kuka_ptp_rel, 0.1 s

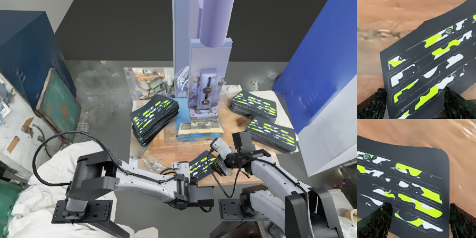R joints 11 57 17 -26 -24 -30, 183 -207 17, 31 46 -83, 74 -67 -10, 59. L joints -90 117 75 -43 -34 -94, 97 -73 18, 56 -8 -83, 5 -99 14, 58. Camera -176 -43 853, 57 -1 -82, -1 -100 0

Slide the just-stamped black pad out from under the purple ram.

R: PTP_REL {A1 0.10, A2 -0.18, A3 0.04, A4 -0.24, A5 -0.12, A6 -0.37}
R: GRIP(59.3)
L: PTP_REL {A1 -0.39, A2 0.16, A3 0.31, A4 -0.19, A5 -0.03, A6 -0.95}
L: GRIP(57.5)
